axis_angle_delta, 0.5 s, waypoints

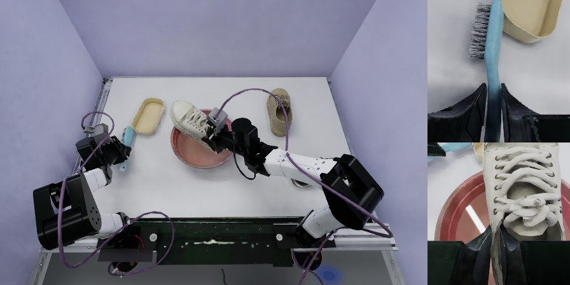R 314 42 157, 54 80 -27, 82 -57 -1, 7. L 330 363 45, 86 -9 -50, 11 -93 36, 17. Camera -111 12 849, 50 0 -86, 0 -100 0

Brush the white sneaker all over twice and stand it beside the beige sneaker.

right position: 1.2 -1.2 11.2; rotation: 0.08 -0.98 0.16 11.7; gripper: 0.0
left position: 0.8 -12.4 12.9; rotation: -0.95 0.30 0.11 37.3; gripper: 0.0
